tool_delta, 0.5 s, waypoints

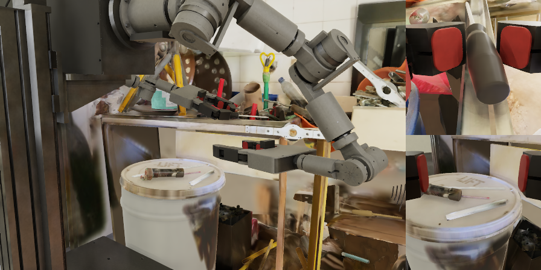R 102 254 1119, -55 6 83, 83 0 55, 106. L 135 175 1443, 85 30 -43, -50 20 -84, 3. Camera 218, 0 18 98, 100 -1 0

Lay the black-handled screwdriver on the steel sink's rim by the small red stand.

R497501500499499499500 L504500499500501500559
